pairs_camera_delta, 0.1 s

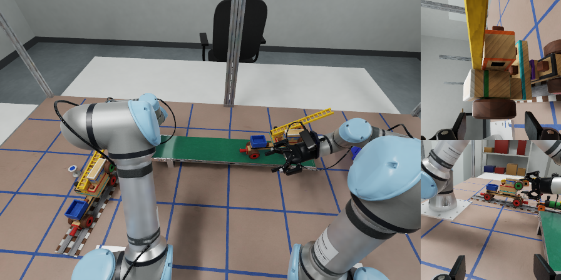R 227 86 838, -94 32 12, -19 -78 60, 72. L -403 99 915, -55 75 -37, 3 46 89, 66. Camera 897, 1 -67 -74

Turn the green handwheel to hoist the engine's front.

R: position x=+0 y=+0 z=+0 grip=-1 | L: position x=-4 y=+5 z=-3 rotation rx=+0.1 ry=+0.1 rz=+0.1
